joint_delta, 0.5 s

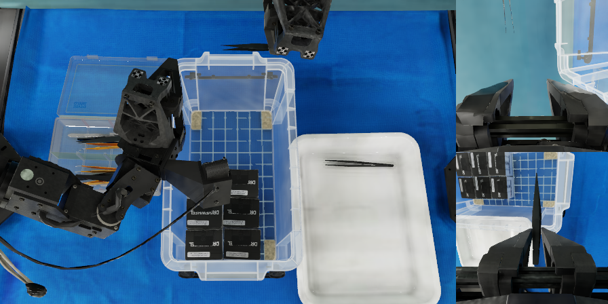R joints -27 12 -17 16 90 -26, 144 -53 262, -19 20 -96, 98 1 -19, 10. L joints -15 4 26 76 80 -31, 98 77 241, 91 -29 -29, -29 6 -96, 41. Camera -163 -2 766, 30 2 -95, 2 -100 -1

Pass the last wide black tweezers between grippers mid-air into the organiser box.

R504566402501531519490 L532541438549505503501
